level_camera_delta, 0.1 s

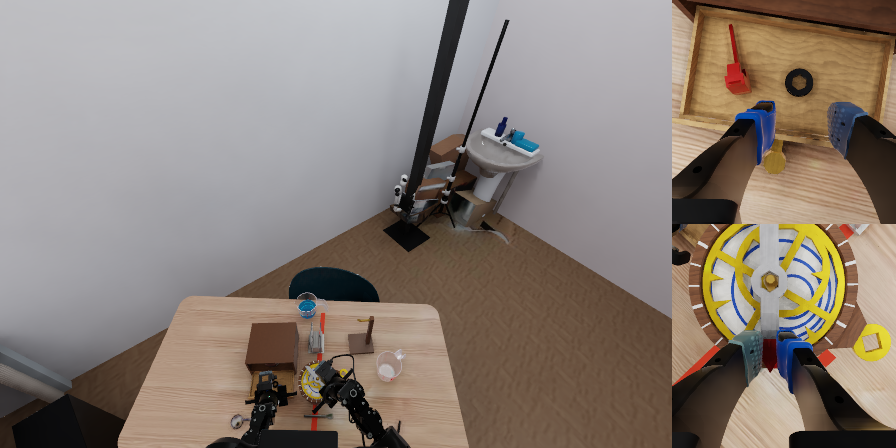R -25 1053 298, -35 88 33, 71 1 71, 12. L -214 1152 320, -10 82 56, 99 0 17, 36. Camera 1204, 0 71 71, 100 -1 0

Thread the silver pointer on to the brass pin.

R498495503503500501488 L500500500500500500501
